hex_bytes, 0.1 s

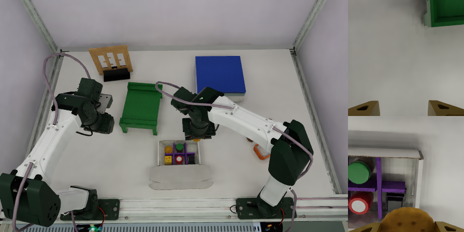R 71 825 389, -1 100 8, 100 1 7, 31. L -254 801 416, 4 97 25, 99 0 -17, 30. Camera 954, -1 87 50, 100 1 0

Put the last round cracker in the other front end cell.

7F57D88447FC7D7808B26800800800800800800ABC
